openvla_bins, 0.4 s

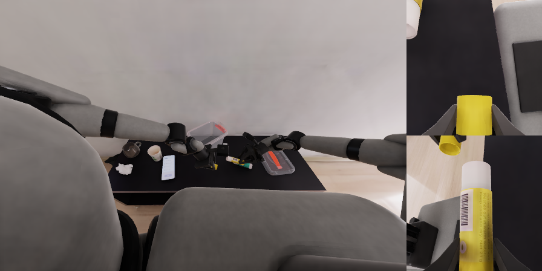R 179 123 553, -85 52 5, -8 -23 97, 23. L 45 138 515, 51 65 56, -14 71 -69, 23. Base. Camera 623, 0 -70 -72

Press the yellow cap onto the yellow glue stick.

96 124 130 116 126 132 0 102 102 133 130 117 141 0 128 128 128
